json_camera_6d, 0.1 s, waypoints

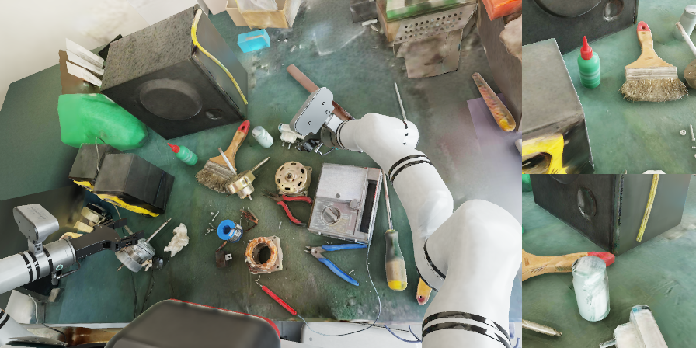R 111 -99 832, -28 -12 95, 58 -81 7, 53. L -308 129 787, 60 -20 78, 79 34 -52, 64. Camera 731, -40 -36 -84
{"right": {"position": [0.111, -0.099, 0.832], "rotation": [-0.766, -0.568, -0.300, 0.578, -0.813, 0.066], "gripper": 0.053}, "left": {"position": [-0.308, 0.129, 0.787], "rotation": [0.157, -0.919, -0.363, 0.786, 0.338, -0.518], "gripper": 0.064}}

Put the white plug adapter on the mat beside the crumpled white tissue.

{"right": {"position": [0.109, -0.098, 0.832], "rotation": [-0.766, -0.566, -0.304, 0.575, -0.815, 0.067], "gripper": 0.054}, "left": {"position": [-0.308, 0.129, 0.787], "rotation": [0.157, -0.919, -0.363, 0.786, 0.338, -0.518], "gripper": 0.064}}
